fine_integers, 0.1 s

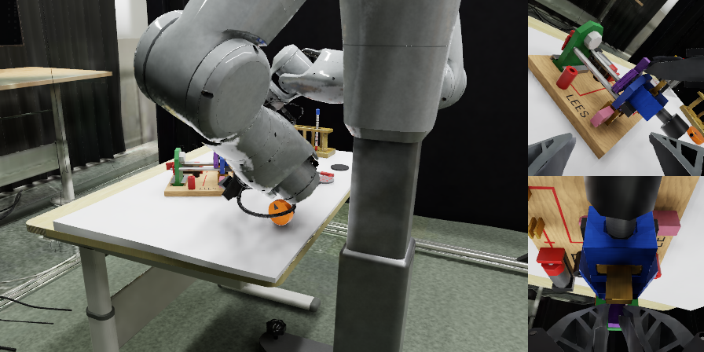R 408 -163 117, 64 32 -70, -45 89 1, 12. L 312 -66 85, 73 -62 -29, -37 -72 59, 54. Camera -139 736 389, 41 -85 -32, -90 -43 0
40751,-16287,11657,-5369,22913,2349,1159,31198,-6646,8497,20589,-388,11792,5373

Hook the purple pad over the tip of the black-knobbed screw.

40760,-16289,11656,-5373,22920,2343,0,31197,-6645,8490,20581,-397,11795,5504
